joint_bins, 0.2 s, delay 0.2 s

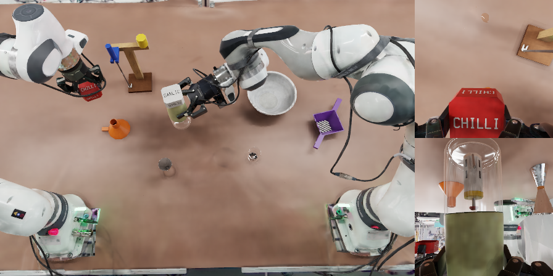R joints 30 37 19 -104 88 123 39, 338 124 181, -41 87 -26, -90 -44 -3, 68. L joints -20 -15 4 -148 0 133 -38, 401 416 205, -2 0 -100, 37 -93 0, 62. Camera -82 9 1055, 33 0 -94, -1 -100 -1

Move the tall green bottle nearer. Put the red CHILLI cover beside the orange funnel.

129 131 127 132 126 127 128 84 130 137 131 126 126 139 133 63
